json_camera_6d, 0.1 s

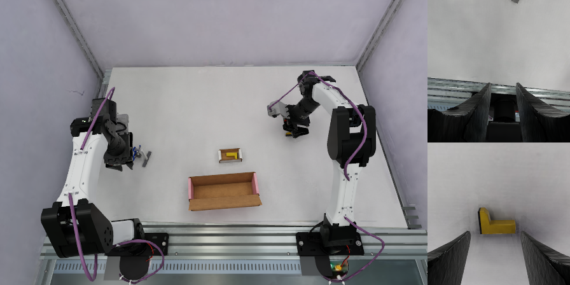R 302 -52 1080, -33 48 81, -3 -87 50, 59. L -279 73 893, 1 30 95, 99 -12 3, 29. Camera 946, -4 -50 -87
{"right": {"position": [0.302, -0.052, 1.080], "rotation": [-0.943, -0.139, -0.303, -0.032, -0.866, 0.498], "gripper": 0.059}, "left": {"position": [-0.279, 0.073, 0.893], "rotation": [-0.119, -0.946, 0.301, 0.993, -0.116, 0.029], "gripper": 0.029}}

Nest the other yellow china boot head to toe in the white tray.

{"right": {"position": [0.298, -0.048, 1.086], "rotation": [-0.943, -0.132, -0.306, -0.039, -0.869, 0.493], "gripper": 0.060}, "left": {"position": [-0.279, 0.073, 0.893], "rotation": [-0.118, -0.946, 0.303, 0.993, -0.115, 0.028], "gripper": 0.030}}
